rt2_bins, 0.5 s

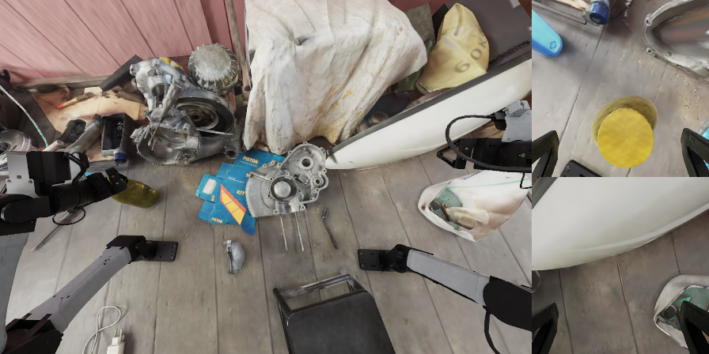R 276 -489 304, 47 -2 -88, -3 -100 1, 98. L 183 481 211, 42 26 -87, 50 -87 -2, 98. Camera 53 2 704, 34 2 -94, 4 -100 0

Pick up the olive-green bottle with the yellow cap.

0 128 128 128 128 128 128 0 131 129 122 128 128 129 0
